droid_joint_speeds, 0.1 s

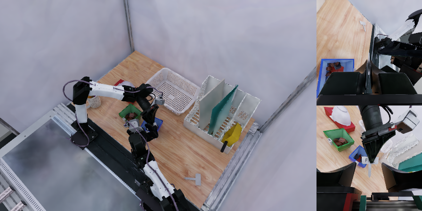R joints 70 49 30 1 37 -20, 199 -78 209, 81 52 -25, 57 -66 48, 83. L joints -40 103 76 -12 55 -12, 243 -80 193, -18 -91 -36, -73 -12 67, 4. Camera -169 -454 1235, 43 35 -84, 63 -78 0

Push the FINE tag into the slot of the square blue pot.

[0.40, -0.02, 0.37, -0.76, 0.58, 0.69, 0.00, 0.00, 0.00, 0.00, 0.00, 0.00, 0.00, 1.00]
